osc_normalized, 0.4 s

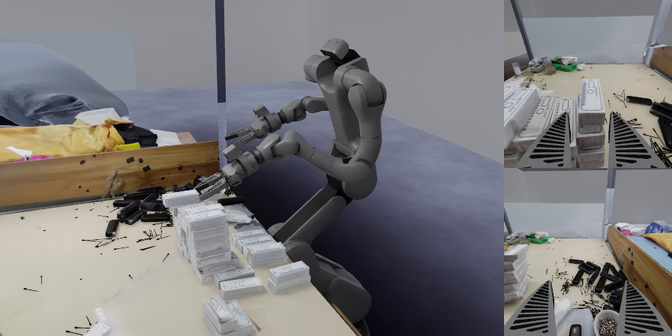R 354 -261 297, 93 -1 -36, -1 -100 0, 119. L 584 85 224, 90 5 -43, 5 -100 0, 69. Camera 960 1689 921, -32 -88 -34, -94 34 0

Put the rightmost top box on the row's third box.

[0.000, 0.000, 0.000, 0.000, 0.000, 0.000, -0.98, 0.119, 0.006, -0.012, 0.000, 0.000, 0.000, -0.19]
